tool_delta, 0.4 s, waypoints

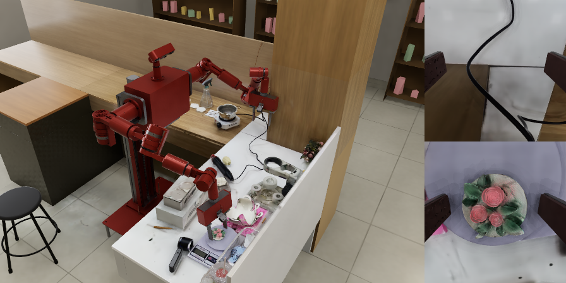R 25 1242 1128, 11 99 -10, -70 1 -72, 83. L 284 1133 1869, -1 100 -2, -84 0 54, 94. Camera 1299, 0 56 83, 100 0 0

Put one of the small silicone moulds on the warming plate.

R540451406508519475501
